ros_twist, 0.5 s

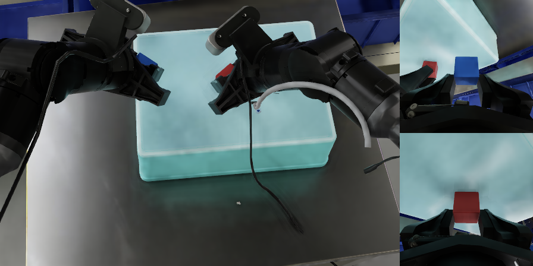R 412 -62 135, 45 35 -82, -61 80 1, 34. L 416 65 190, 44 -41 -79, 69 73 1, 33. Camera 66 29 763, 38 -5 -92, -14 -99 0

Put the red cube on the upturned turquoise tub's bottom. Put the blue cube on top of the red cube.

right_twist: {linear: {x: -0.001, y: -0.001, z: -0.002}, angular: {x: 0.00, y: 0.01, z: 0.00}}
right_gripper: {position: 0.025}
left_twist: {linear: {x: 0.000, y: 0.000, z: 0.000}, angular: {x: 0.00, y: 0.00, z: 0.00}}
left_gripper: {position: 0.020}
